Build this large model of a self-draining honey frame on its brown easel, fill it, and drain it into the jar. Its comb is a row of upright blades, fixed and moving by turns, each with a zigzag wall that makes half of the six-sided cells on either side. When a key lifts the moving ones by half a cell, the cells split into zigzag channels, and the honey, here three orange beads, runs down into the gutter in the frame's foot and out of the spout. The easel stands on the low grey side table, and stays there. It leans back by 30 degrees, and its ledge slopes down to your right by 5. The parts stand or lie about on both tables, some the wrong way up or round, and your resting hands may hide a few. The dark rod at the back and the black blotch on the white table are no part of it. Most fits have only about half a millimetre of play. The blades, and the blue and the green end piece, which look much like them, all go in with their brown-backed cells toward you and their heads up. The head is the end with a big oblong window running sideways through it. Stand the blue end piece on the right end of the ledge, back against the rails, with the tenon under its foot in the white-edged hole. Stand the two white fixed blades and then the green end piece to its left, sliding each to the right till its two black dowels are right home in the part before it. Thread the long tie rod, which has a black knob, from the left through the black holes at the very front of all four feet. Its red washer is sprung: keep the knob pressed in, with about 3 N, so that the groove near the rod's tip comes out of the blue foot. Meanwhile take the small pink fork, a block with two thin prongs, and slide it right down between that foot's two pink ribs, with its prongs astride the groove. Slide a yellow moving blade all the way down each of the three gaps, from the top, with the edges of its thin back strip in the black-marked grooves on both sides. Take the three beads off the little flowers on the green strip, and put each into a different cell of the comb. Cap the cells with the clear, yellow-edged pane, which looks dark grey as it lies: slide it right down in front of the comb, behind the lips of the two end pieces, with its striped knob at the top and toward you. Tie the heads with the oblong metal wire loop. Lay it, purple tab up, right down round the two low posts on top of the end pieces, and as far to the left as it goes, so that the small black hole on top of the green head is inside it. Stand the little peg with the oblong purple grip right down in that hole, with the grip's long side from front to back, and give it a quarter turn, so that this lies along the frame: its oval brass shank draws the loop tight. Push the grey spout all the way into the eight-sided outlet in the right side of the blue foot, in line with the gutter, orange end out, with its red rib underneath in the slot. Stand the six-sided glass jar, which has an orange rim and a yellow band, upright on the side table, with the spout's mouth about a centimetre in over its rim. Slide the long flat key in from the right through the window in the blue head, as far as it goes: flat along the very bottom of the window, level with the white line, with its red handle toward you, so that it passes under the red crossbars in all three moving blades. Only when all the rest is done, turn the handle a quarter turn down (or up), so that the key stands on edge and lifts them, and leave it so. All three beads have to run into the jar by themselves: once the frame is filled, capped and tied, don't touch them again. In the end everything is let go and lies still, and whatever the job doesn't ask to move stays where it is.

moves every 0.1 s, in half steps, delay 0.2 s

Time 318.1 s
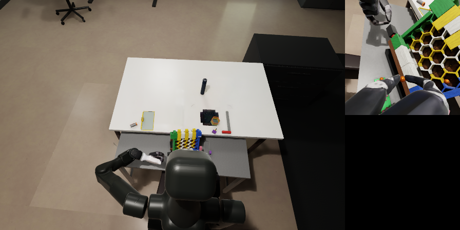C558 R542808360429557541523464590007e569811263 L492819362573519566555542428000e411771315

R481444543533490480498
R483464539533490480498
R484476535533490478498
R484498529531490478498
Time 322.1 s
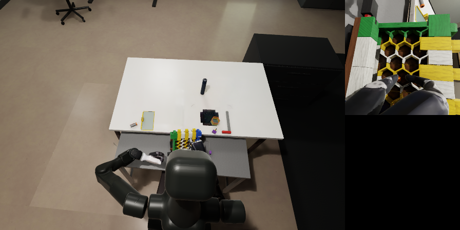C558 R535808378438552559493422562012e580809278 L492819362573519566555542428000e411771315

R498498502500502500505
R498498502500502500505
R498498502500500500505
R498496504
R498496504
R498496504
R498496504
R496496504
R499486490
R503474478
R502468472501496492500
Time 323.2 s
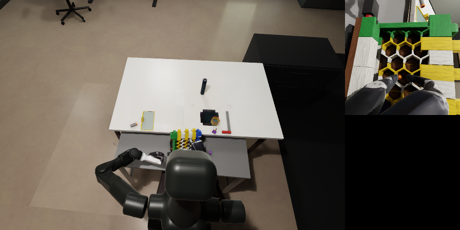C558 R535808377438553558492422563015e580809277 L492819362573519566555542428000e411771315

R498476472499490482500
R502492472498484472500
R506496474500482466500
R508504475499480462500
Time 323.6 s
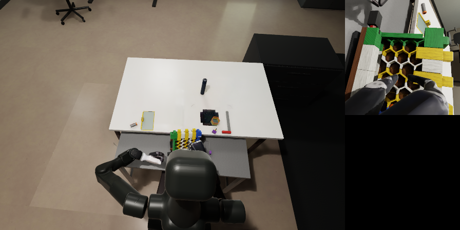C558 R533803372439558554481424562016e584809277 L492819362573519566555542428000e411771315

R506502476501478462500e574476533
R508506477501480462500e575470537
R515506481501480462500
R515510483499480462500
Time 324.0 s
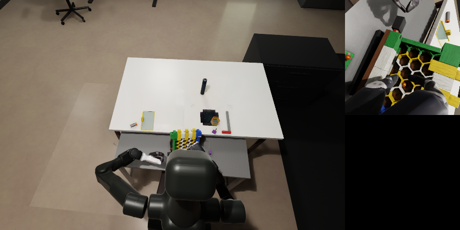C558 R532805365448573543453433558016e594806281 L492819362573519566555542428000e411771315

R507512480499478462500
R505514478502480464500e553462545
R505516478502480466500e553458549
R513520483501480462500
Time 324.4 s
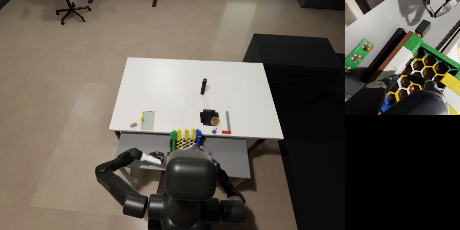C558 R532808360461585535430448550016e604800289 L492819362573519566555542428000e411771315

R513520487501480462500
R505526482500478464500
R501528482500480466500e522458555
R501532482500480466500e520454559
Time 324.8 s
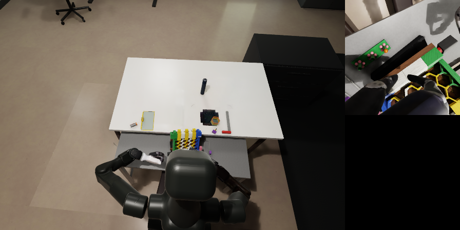C558 R534814355479593529413469538016e610794297 L492819362573519566555542428000e411771315

R509528491502482468500
R508514501503490478500
R502518500501492486500e504476530
R498522500501494492500e506476528
